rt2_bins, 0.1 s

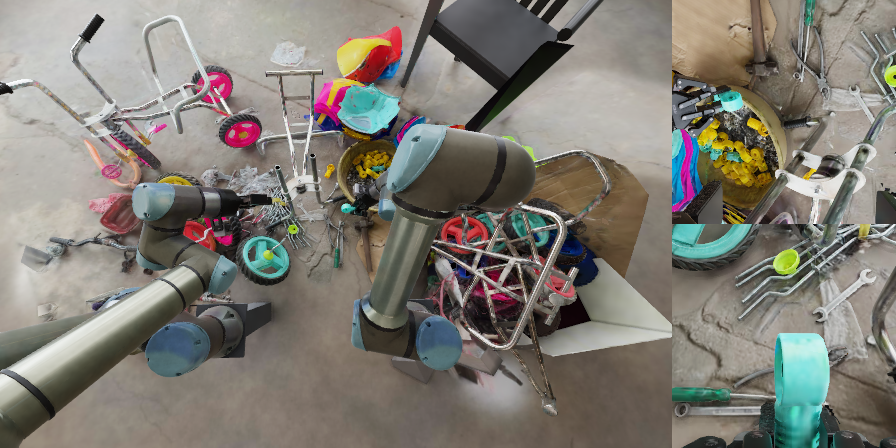R 452 -155 276, -14 45 -88, 99 -3 -17, 26. L 389 167 573, 27 -43 -86, 0 89 -45, 88. Camera 147 -62 1290, 23 -1 -97, -2 -100 1

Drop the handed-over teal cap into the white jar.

0 121 143 131 144 121 134 255 129 116 110 121 133 127 0
